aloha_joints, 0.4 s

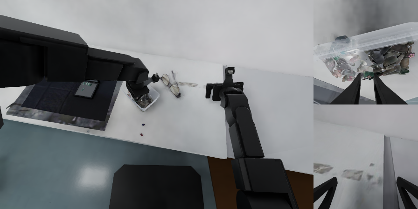R joints -5 8 0 -86 0 0 36, 601 -266 60, 82 -8 -56, -1 -99 14, 99. L joints 67 -19 -113 70 78 2 -65, 546 117 27, -9 14 -99, -84 -54 0, 21. Torso joints 40. Base. Camera 217 25 580, 47 -1 -88, 2 -100 2
[1.172, -0.329, -1.964, 1.224, 1.367, 0.033, -1.141, 0.21, -0.087, 0.141, 0.004, -1.504, -0.004, 0.001, 0.622, 0.99, 0.040, 0.000, 0.000, 0.000]

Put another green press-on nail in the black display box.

[1.169, -0.327, -1.962, 1.223, 1.367, 0.032, -1.139, 0.21, -0.087, 0.141, 0.004, -1.504, -0.004, 0.001, 0.622, 0.99, 0.040, 0.000, 0.000, 0.000]
